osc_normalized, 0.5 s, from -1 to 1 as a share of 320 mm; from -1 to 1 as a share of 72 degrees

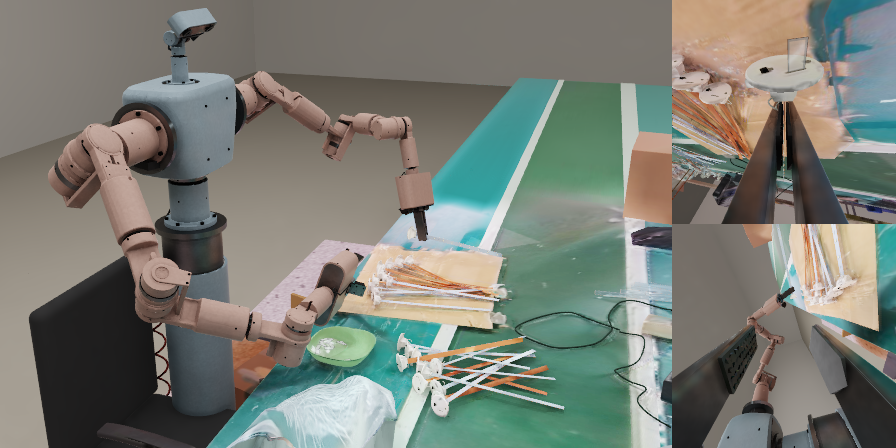R 470 -80 162, 1 100 -7, -32 -6 -95, 51. L 521 417 70, 27 -24 -93, 26 95 -17, 2. Camera 978 -1621 863, -32 88 -34, 94 34 0

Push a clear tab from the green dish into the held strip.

[0.000, 0.000, 0.000, 0.000, 0.000, 0.000, -0.28, -0.019, -0.001, -0.091, 0.003, 0.009, -0.003, 1.00]
